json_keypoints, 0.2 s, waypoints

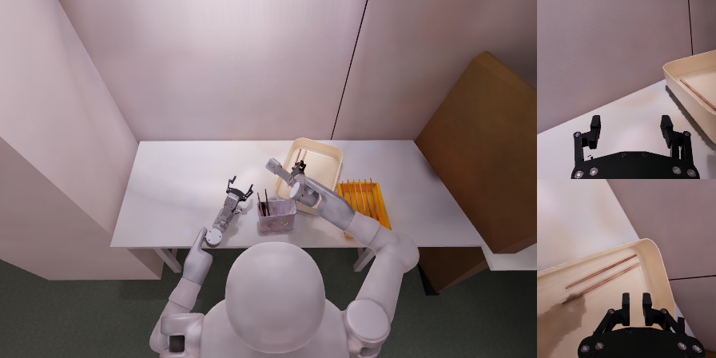R 629 -124 184, 84 1 -55, 47 -52 71, 15. L 588 97 137, 90 -43 8, -39 -88 -26, 69. Camera -81 16 1206, 54 -2 -84, -4 -100 0
{"right": {"points": [528.6, -124.9, 249.5, 620.7, -114.9, 171.3, 637.1, -133.0, 196.1]}, "left": {"points": [479.5, 148.2, 128.2, 570.1, 57.7, 125.9, 605.3, 136.6, 148.9]}}

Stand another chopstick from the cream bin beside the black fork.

{"right": {"points": [541.6, -122.3, 239.1, 630.2, -116.0, 156.6, 645.5, -138.7, 178.6]}}
